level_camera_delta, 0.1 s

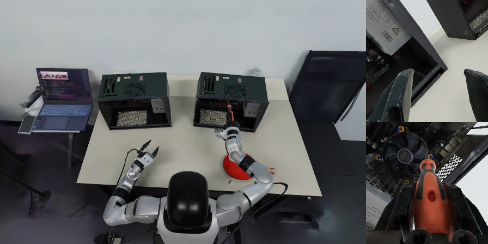R 235 814 609, 6 6 100, -62 -78 8, 22. L -135 923 500, 52 0 86, 70 57 -43, 45. Camera 1047, 1 82 57, 100 -1 0

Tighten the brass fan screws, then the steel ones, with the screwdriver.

R505487503504503501478 L500500500500500500501
